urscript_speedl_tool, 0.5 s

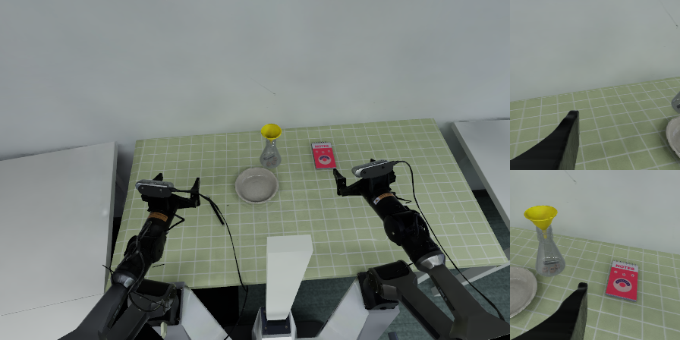R 256 687 470, -22 34 91, 97 -6 25, 100. L -230 697 446, 14 22 96, 99 1 -15, 100. Camera 930, -2 82 56, 100 3 0

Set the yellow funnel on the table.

speedl(in_tool([0.047, -0.142, 0.225, 0.32, -0.09, -0.05]), a=5) # right
rq_move(0) # right
speedl(in_tool([-0.052, 0.152, 0.217, -0.36, 0.07, 0.07]), a=5) # left
rq_move(0) # left
